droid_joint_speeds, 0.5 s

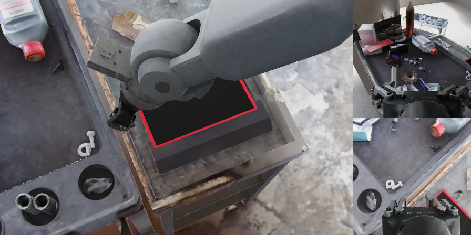R joints -131 -79 82 111 131 -29 20, 380 78 41, 16 31 -94, 87 -49 -1, 42. L joints 143 -53 -112 -121 -53 35 52, 291 455 174, 73 -33 -59, -38 -92 5, 102. Camera 79 25 865, 31 -6 -95, -18 -98 0

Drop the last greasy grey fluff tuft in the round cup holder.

[-0.02, -0.01, -0.06, -0.09, 0.15, 0.06, 0.09, 0.59, 0.00, 0.00, 0.00, 0.00, 0.00, 0.00, 0.00, 0.00]
